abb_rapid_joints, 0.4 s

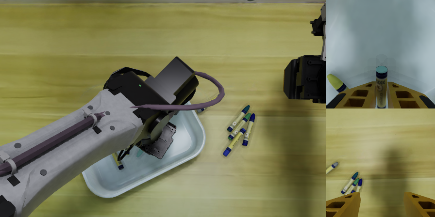R joints -4 84 69 -57 -1 -4, 322 -247 159, 33 0 -94, 1 -100 0, 45. L joints -41 106 65 -49 0 -10, 241 25 25, 0 0 -100, -50 -87 0, 9. Camera 134 -21 647, 26 3 -96, 4 -100 -2
T_ROB_R: MoveAbsJ [-4.0,83.8,69.5,-56.8,-0.9,-3.9], vmax, fine, tool0;
T_ROB_R: g_MoveTo 45.1;
T_ROB_L: MoveAbsJ [-40.6,105.6,64.8,-49.4,0.5,-10.4], vmax, fine, tool0;
T_ROB_L: g_MoveTo 9.4;

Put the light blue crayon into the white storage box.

T_ROB_R: g_MoveTo 45.8;
T_ROB_L: MoveAbsJ [-41.5,104.9,63.1,-48.8,0.1,-10.0], vmax, fine, tool0;
T_ROB_L: g_MoveTo 0.0;
